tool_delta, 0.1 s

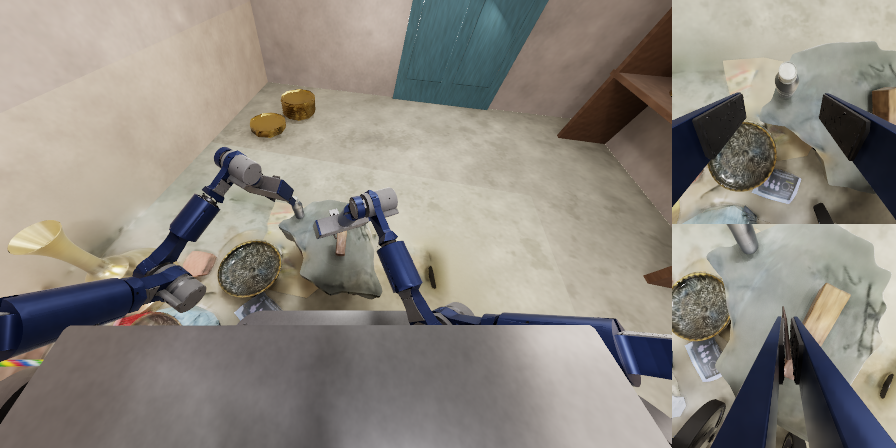R -5 636 436, -18 89 41, 94 2 35, 5. L -189 593 542, 21 89 40, 94 -7 -34, 72. Base. Camera 973, 1 81 59, 100 -1 0

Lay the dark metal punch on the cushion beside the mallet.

R505493508497501507495 L500500500500500500499 B500500500
